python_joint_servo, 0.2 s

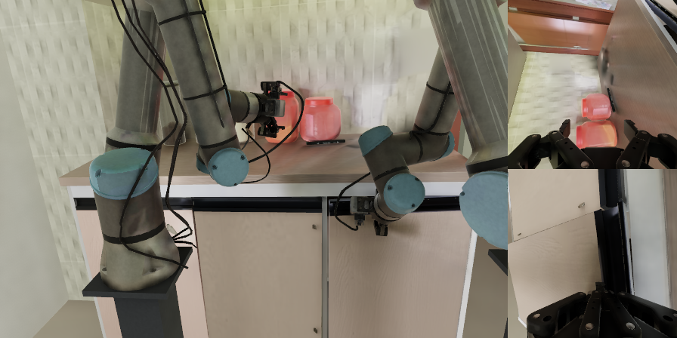R joints 119 -63 136 -35 114 -68, 365 -145 557, 82 0 -57, 57 -7 82, 0. L joints 23 -75 153 -243 -52 -99, 437 109 853, 86 -46 -21, -19 10 -98, 88. Camera -581 55 1019, 94 14 -31, 12 -99 -6
right.servo_j([2.080, -1.093, 2.382, -0.614, 1.989, -1.184])
right.gripper.move(0.000)
left.servo_j([0.400, -1.314, 2.677, -4.238, -0.905, -1.735])
left.gripper.move(0.088)

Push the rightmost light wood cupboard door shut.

right.servo_j([2.158, -0.994, 2.333, -0.776, 2.140, -1.218])
